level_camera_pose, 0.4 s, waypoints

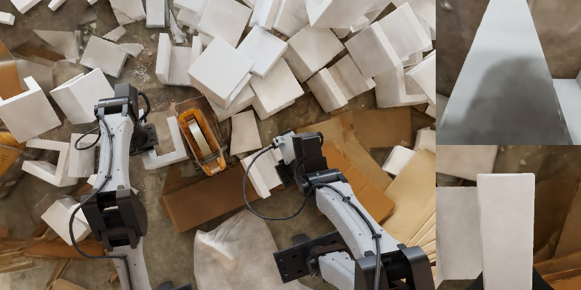R 194 876 19, -12 97 21, 88 1 47, 18. L -212 920 56, 8 94 -32, 95 3 30, 19. Camera 970, 0 100 8, 100 0 0
R548719255488597521588501547018 L447730264508594468595503530019

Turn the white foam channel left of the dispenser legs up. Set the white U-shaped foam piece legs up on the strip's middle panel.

R548713253489597520590501543000 L443724265504597476596503529000
